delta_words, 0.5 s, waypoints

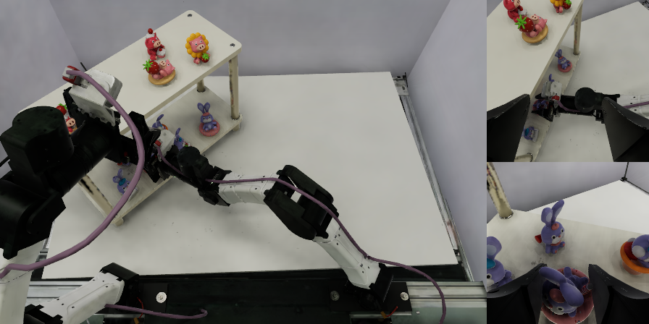R -267 835 514, -87 7 50, 50 -1 87, 46. L -198 509 385, 39 25 89, 91 3 -41, 83. Camera 952, 0 86 51, 100 0 0

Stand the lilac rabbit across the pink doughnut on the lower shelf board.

R left 2 down 10 away 3 tipnear 1 close 44 L right 0
